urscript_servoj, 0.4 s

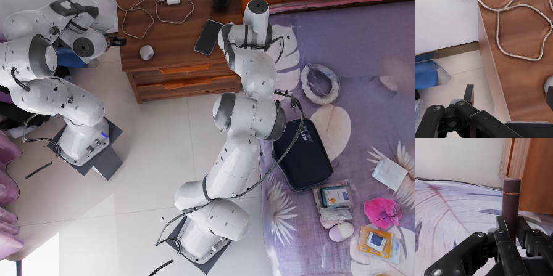R joints 8 42 20 -90 -17 128 71, 634 -10 524, -1 0 -100, 62 79 0, 19. L joints 10 -20 30 -167 135 175 56, 324 456 571, 48 28 -83, 50 -87 0, 88. Camera -189 -431 2303, 23 18 -96, 61 -79 0
servoj([0.1438, 0.7252, 0.3563, -1.5648, -0.2984, 2.2333, 1.2477]) # right
rq_move(200) # right
servoj([0.1764, -0.3421, 0.5172, -2.9141, 2.3527, 3.0601, 0.9738]) # left
rq_move(1) # left

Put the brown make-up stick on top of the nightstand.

servoj([0.1942, 0.7046, 0.4078, -1.5708, -0.3263, 2.2064, 1.1161]) # right
rq_move(255) # right
servoj([0.2895, -0.4124, 0.4995, -2.9440, 2.4215, 3.0968, 0.9971]) # left
rq_move(0) # left
